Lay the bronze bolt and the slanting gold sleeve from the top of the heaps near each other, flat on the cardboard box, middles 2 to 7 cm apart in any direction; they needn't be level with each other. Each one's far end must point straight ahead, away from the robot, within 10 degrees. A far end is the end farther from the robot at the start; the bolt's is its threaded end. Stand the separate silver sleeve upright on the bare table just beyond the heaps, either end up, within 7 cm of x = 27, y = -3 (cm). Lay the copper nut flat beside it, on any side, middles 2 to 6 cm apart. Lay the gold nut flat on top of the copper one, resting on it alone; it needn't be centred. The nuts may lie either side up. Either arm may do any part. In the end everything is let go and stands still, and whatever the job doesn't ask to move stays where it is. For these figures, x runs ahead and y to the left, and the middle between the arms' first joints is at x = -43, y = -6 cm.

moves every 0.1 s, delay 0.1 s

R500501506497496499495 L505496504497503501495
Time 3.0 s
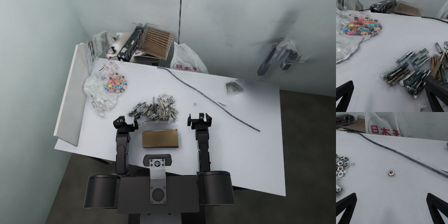C566 R540771368498534594600500502099e553770248 L426773365499536593600499502099e418770244

R501501512494493498495 L508494507494506501495
R504501529488485495492 L521480520490514502492
R502503542482478494492 L530471529485520504492
R509503552480475491492 L539474535489529506492
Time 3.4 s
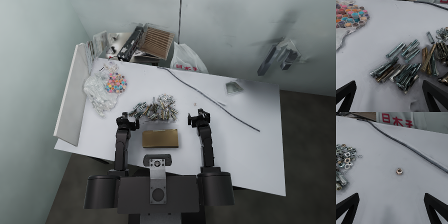C566 R537773373482548586598499521090e560767258 L433773367511552585599499488090e415769252

R509506553478474490492 L546491532491535505492
R510512545479478491492 L535519522489530507492
R509514536482482493492 L526526518490525506492
R507523519488491496492 L515529511492514504492
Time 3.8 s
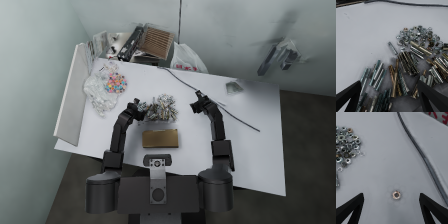C566 R536773392462571559582497557077e575755288 L452768378543562566583501445076e405763276

R508528510494500499492 L502529509496504503492
R505526500496501499492 L498525502497501502492
R503519498497500499492 L497523498496500502492
R502509499499500499492 L496514499498500501492
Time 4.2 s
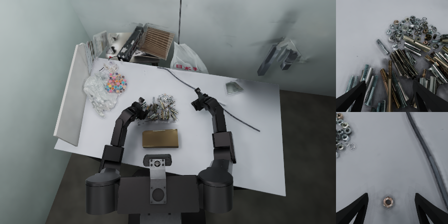C566 R538781396461576552580500560064e577750296 L455775382547565560578501438063e404760282

R502505499499500499492 L497510498498500501492
R501503499499500499492 L497508497498500501492
R501503498499500499492 L498507497498500501492
R501502499499500500492 L497507497498500501492
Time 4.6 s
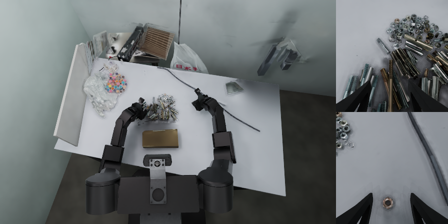C566 R538782396461576552580500560051e577750296 L455776382547565560578501438050e404760282

R501503499499500500492 L498507498499500501492
R501502499499500500492 L497507498499500501492
R500501499499500500492 L497506498499500501492
R500500500500500500492 L498502499499500500492
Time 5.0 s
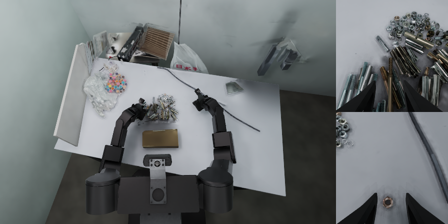C566 R538782396461576552580500560038e577750296 L455778381546566559578501438036e404760282

R500499500500500500492 L499501500500500500492
R500500500500500500495 L500500500500500500492
L500500500500500500493
hold
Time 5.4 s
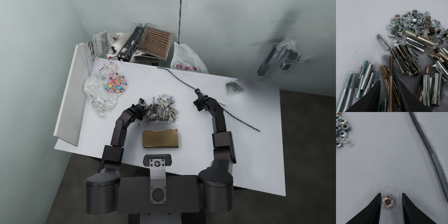C566 R538782396461576551580500560029e577750296 L454778381546566559578501438023e403760282

hold
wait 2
R499503497500498500500 L503503503
R498506495500495500500 L506506506
R499509495499496499500 L509508508
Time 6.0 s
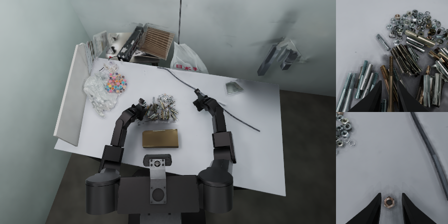C566 R537783395459576551578500562029e577750296 L454779381546567559578501438021e403760282

R504510496499498499500 L511507509
R503508498 L511503508
R504509499 L510501506
R504509498 L506501504
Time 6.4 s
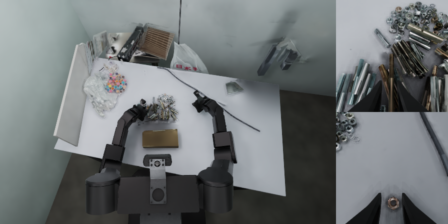C566 R537785394457576549576501565029e577749296 L455784383545568558579501438021e404760283

R503508499 L506501504
R503505499 L506499504
R503503499 L507498503
R502501499 L507496503
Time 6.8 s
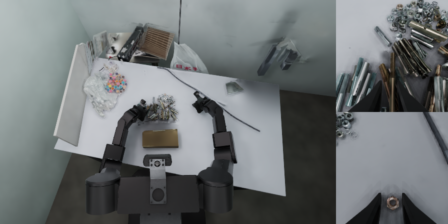C566 R537787394457576549576501565029e577749296 L455785383545568558579501438021e404760283

R502501499 L507497503
R502501499 L507496503
R502501500 L507496503
L506496503
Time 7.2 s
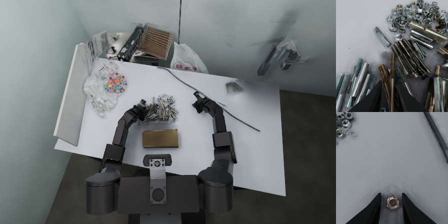C566 R537787394457576549576501565029e577749296 L455785383545567559579501438021e405760283

L503497502
L502498501
hold
hold
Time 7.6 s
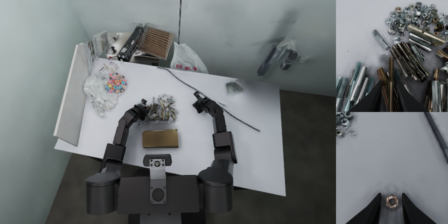C566 R537788394458576549576500565029e577749296 L456785384546567559579501438021e405760284

hold
hold
hold
hold
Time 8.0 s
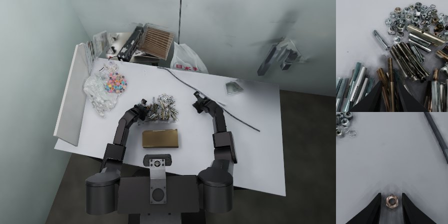C566 R537788394458576549576500565029e577749296 L457785384546567559579501438021e405760284

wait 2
L500500501
R500501500500500500495 L500500501500501500495
R500501500500500500495 L499501500500500500495
R500500500500501500492 L498501500499500500492
R500500500500501500492 L499502499499500500494
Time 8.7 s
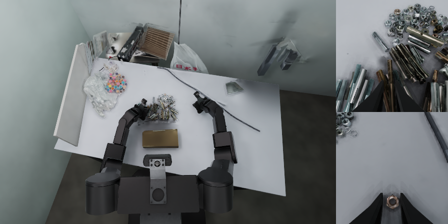C566 R537788394457576549576500565023e577749296 L457784384546567559578501438014e405760284

R499499500500500500492 L498502500500500500495
R499500499500500500493 L499501500500500500495
R499499500500500500494 L498501499499500500495
R499499500500500500495 L499501499499500500495
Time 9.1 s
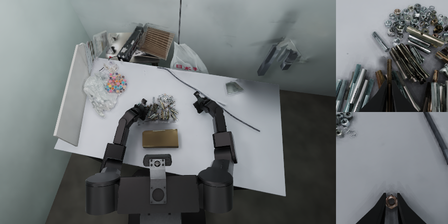C566 R537788394458576549576500565015e577749296 L457784384546567559578501438007e405760284

R499500500500500500495 L498501500500500500495
R499500500500500500506 L499501500500500500495
R499495500 L499496500500500500506
R500489500 L499491500
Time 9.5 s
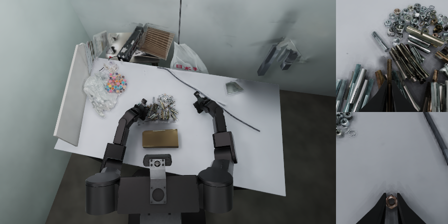C566 R538788394458577549576500565015e577749296 L457784384546567558578501437006e405760284

R499478501 L499480500
R498470502 L501471500
R484461513504503502500 L501450500504500499500
R470460523504507502500 L501435498504499498500
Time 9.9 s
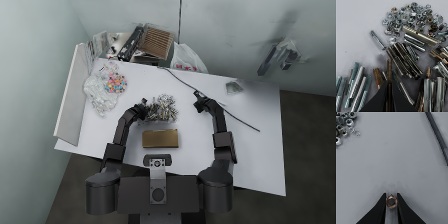C566 R538784393461580546577501564015e576749297 L457781382546570555578499437007e406760284

R448468533505508503500 L502444477507489498500
R435478537505508503500 L503463456509479498500
R435489534502509503500 L513487430506480496500
R438497532501510502500 L515495426504481496500
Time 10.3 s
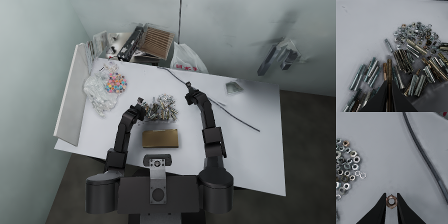C566 R522775405468577555586499551015e562750305 L454766372531568567590502456007e412765274

R439499532500510501500 L509486433506480497500
R439499532499509501500 L512484434506480496500
R442499531500509501500 L512488436505481496500
R447501528499509501500 L510492440504483496500e530492434
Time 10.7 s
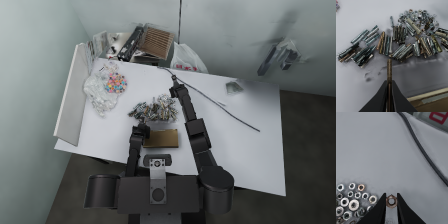C566 R499774418478576561594499535015e542746316 L456767346508564576599503487007e428771244

R464518516498504501500 L506502459500488497500e509492459
R479529507498501500500 L506512474497495499500
R497532500497501499500 L500513490497498501500
R502527498497500498500e503492507 L500516494496500500500e486500501
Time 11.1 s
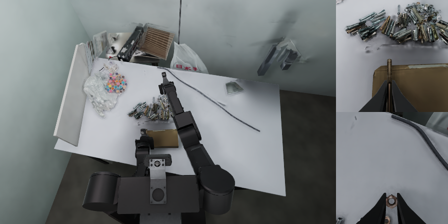C566 R486779424481575563596501529015e529738323 L459769332498564577600500502007e435769228

R501514501e504491507 L500514497e482501505
R502508504 L500511499
R505507505 L500504501
R504508503 L500503500
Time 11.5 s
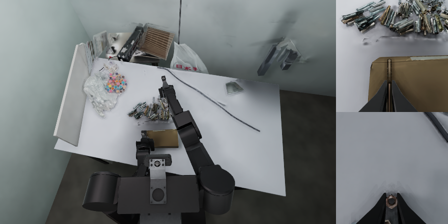C566 R485787423482576562596499529015e529737325 L459773331498566575600500503007e431769228

R501502502 Le489501506
R500502500 Le489501506
hold
hold
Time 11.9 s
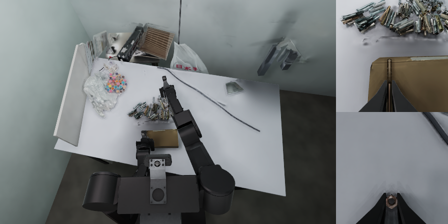C566 R486788424482576563596499529015e529736326 L459774331498566575600500503007e429769229

hold
hold
hold
hold
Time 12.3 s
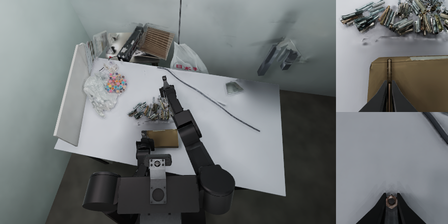C566 R486788424482576563596499528015e529736326 L459774331498566575600500502007e429769229

hold
hold
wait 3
R500500499500500501518 L500500500500500500526
R500500499500500501518 L500500500500500500526
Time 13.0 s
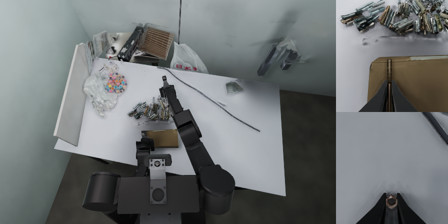C566 R486788424482576563596499529018e529735326 L459774331498566575600500502011e429769229

R500500500500500500511 L500500500500500500517
hold
hold
hold
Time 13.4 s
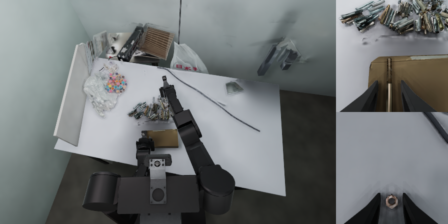C566 R486788424482576562596500529031e529736326 L459774331498567575600500502031e429769229

hold
R500495500 L500493500
R500491500 L500488500
R500481496 L495477506503500500500
R501472492 L491469512506499500500e489503518
R503463479503504501495 L482462529507508501495e464502541
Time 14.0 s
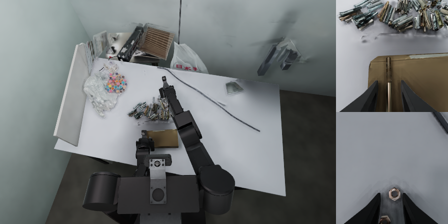C566 R486787421482579558596501529031e530739323 L458773331498569573600500502031e426769232

R506459467503508500495 L479462540505519503495
R504467456504510501495e513533465 L466469554501528508495
R504474452503511501500e512528467 L469480558495538509500
R506481457502509500500 L461490565494539515500
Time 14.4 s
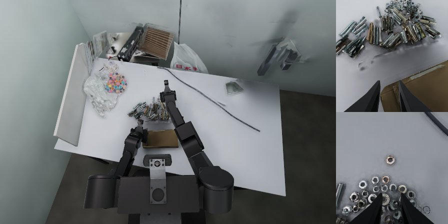C566 R490779405492582557599500514025e533750312 L455763344527571565593499462025e404764255

R504484464503509501500 L462499565491538514500
R501495478503505501500 L467503565489538513500
R497506489503501501500 L470508564487538513500e480422592
R499509496e507500500 L479511551493538515500e498429581
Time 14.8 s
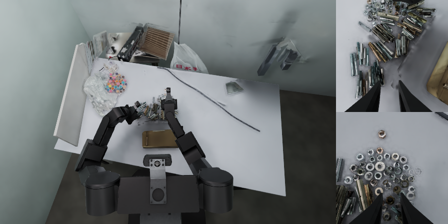C566 R493778392498581558600500503025e535758302 L445761366546583531550504414025e380741289

R499508498e509497504 L484513539500540518500
R502502502 L492513530504538517500
R503498504 L507510524506539515500
R501495504 L518508519505542513500e535449549
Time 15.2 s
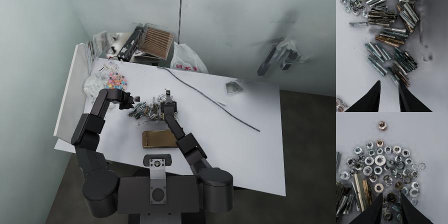C566 R493782390499581558600500503025e537758301 L436765379531595509488513402025e383717315

R501495504 L522499520505542509500e526409549
R501495504 L506493521512552518500e530393546
R501496503e508494508 L501496518513560522500e541407537
R501498501e509494508 L500505510509560524500e545432527
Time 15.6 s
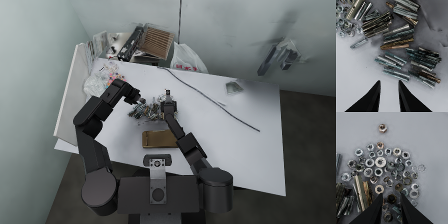C566 R492781391498581558600500503025e537758302 L443767389524597506444519419025e395697330

R503497502 L504509505506556524500e545455520
L512506501504539517500
R498499500 L512504502503527510500
L508503500502518506500
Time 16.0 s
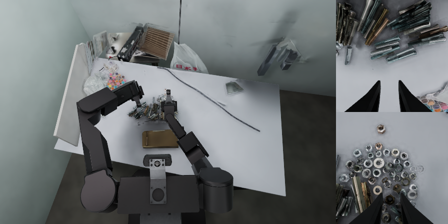C566 R493781391499581559600499503025e539756304 L442769394502600507405504470025e407680338

L507500501502511504500
Re505496505 L511498500501508502500
Re505496505 L511499497500505501500
R503499501 L511498498500504501500
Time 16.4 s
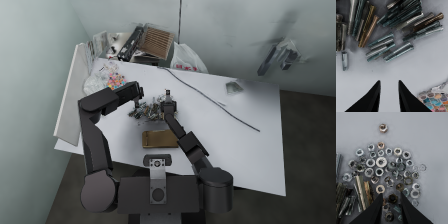C566 R492781391498581559600500503025e540756304 L441770394499600508402501481025e408679338

R503501500 L509499497500503501500
R502501499 L509498498500503501500
L510498498500504501500
L509499498500503501500
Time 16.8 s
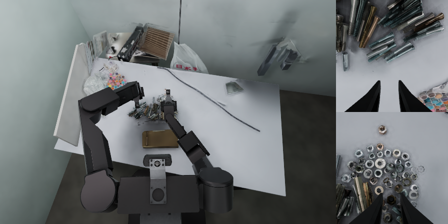C566 R493781391499581559600499503025e540756305 L442770394498600508402500482025e409679338

L505500498
R498501499 L501500498
hold
hold
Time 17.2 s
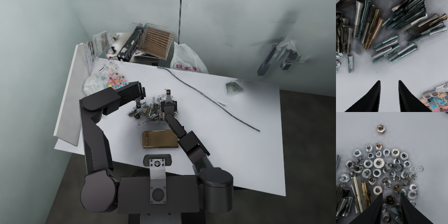C566 R493781391499581559600499503025e541756305 L444770394498600508401500484025e410678339

hold
hold
R499503500500504500500
R498506499500507500500
R496509498499506500500
